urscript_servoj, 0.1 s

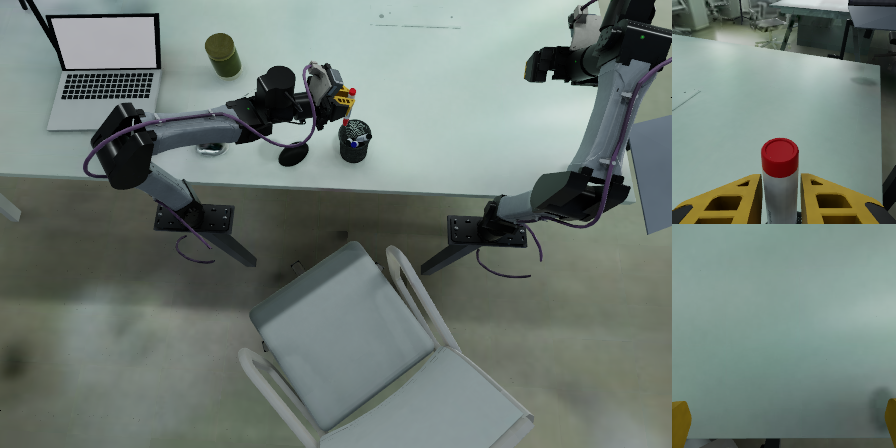R joints -14 78 98 -84 -7 -12, 277 -449 314, 46 1 -89, 0 -100 -1, 93. L joints -55 86 52 21 13 1, 235 -7 252, 36 -91 -22, -93 -37 3, 15. Camera -273 -3 1028, 26 1 -97, 5 -100 0
servoj([-0.2414, 1.3636, 1.7152, -1.4579, -0.1163, -0.2074]) # right
rq_move(0) # right
servoj([-0.9662, 1.4974, 0.9142, 0.3606, 0.2221, 0.0192]) # left
rq_move(214) # left

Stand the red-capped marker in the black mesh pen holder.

servoj([-0.9545, 1.5013, 0.9460, 0.4455, 0.2177, 0.0199]) # left
rq_move(231) # left
